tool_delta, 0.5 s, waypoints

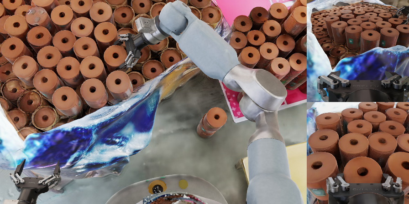R -141 1135 468, -70 69 -17, -24 -1 97, 79. L -348 1071 103, 2 59 81, 100 1 -4, 104. Camera 1631, 0 97 26, 100 0 0

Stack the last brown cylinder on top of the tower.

R541499460500500500460
